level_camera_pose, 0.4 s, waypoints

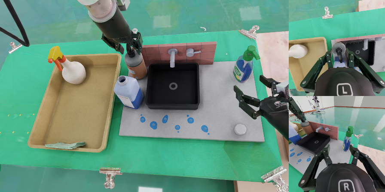R 207 564 305, -30 35 89, 95 0 32, 77. L -149 536 458, 5 97 24, 98 0 -19, 57. Camera 700, -17 88 45, 98 19 0
R552641326470535589595500532077 L463634364505597524598500481057

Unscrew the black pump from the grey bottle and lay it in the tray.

R531633315452532581586500551095 L463636365505597524598500481000
